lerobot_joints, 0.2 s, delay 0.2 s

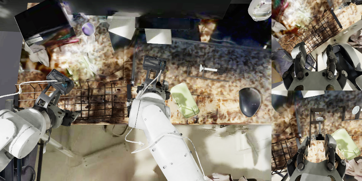R joints -60 -93 55 -71 -82 41 52, 532 -50 48, 63 -6 -77, -12 -99 -1, 53. L joints 69 -37 -53 -115 39 12 -53, 417 207 137, 50 -28 -82, -48 -88 0, 66. Camera 187 -12 1055, 30 2 -95, 7 -100 0
{"right_j1.pos": -59.8, "right_j2.pos": -93.4, "right_j3.pos": 55.4, "right_j4.pos": -71.1, "right_j5.pos": -82.1, "right_j6.pos": 41.0, "right_j7.pos": 52.3, "right_grip.pos": 44, "left_j1.pos": 68.7, "left_j2.pos": -37.0, "left_j3.pos": -53.2, "left_j4.pos": -115.3, "left_j5.pos": 39.2, "left_j6.pos": 12.2, "left_j7.pos": -53.0, "left_grip.pos": 55}

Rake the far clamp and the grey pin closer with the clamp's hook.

{"right_j1.pos": -68.1, "right_j2.pos": -93.3, "right_j3.pos": 55.6, "right_j4.pos": -80.6, "right_j5.pos": -89.1, "right_j6.pos": 41.6, "right_j7.pos": 56.8, "right_grip.pos": 10, "left_j1.pos": 68.7, "left_j2.pos": -37.0, "left_j3.pos": -53.2, "left_j4.pos": -115.3, "left_j5.pos": 39.2, "left_j6.pos": 12.2, "left_j7.pos": -53.0, "left_grip.pos": 55}
